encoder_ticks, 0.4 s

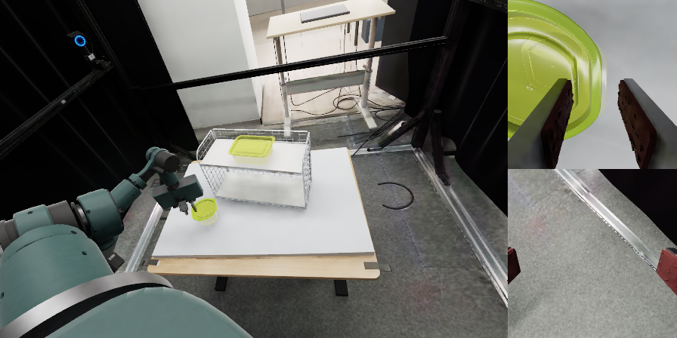R joints 118 -89 74 75 -9 -52 -157, 597 -410 -19, 58 -1 -81, -5 -100 -2, 86. L joints -85 -51 67 -108 -44 97 127, 375 698 84, -1 0 -100, -86 52 1, 26. Base. Head 44 49. Camera 243 35 768, 42 60 -68, 67 -71 -21
3392,1030,2892,2906,1950,1456,263,86,1082,1468,2805,820,1551,3149,3491,26,0,0,2048,2551,2601

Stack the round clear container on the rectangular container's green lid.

3392,1030,2892,2906,1950,1456,263,86,1082,1467,2805,825,1553,3142,3496,27,0,0,2048,2551,2602
